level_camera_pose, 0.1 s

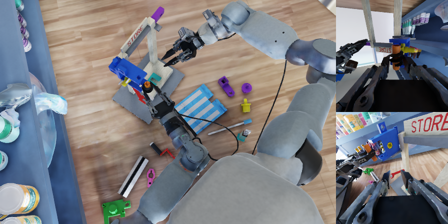R -10 1104 508, -82 42 -39, -31 23 92, 30. L -72 1073 400, -54 0 84, -84 0 -54, 34. Camera 1433, 0 96 27, 100 0 0
R497776377418542461469523592030 L482768350446500584416500446034

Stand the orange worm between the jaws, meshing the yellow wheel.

R497776377418542461469523592031 L481768350446495584416499446000
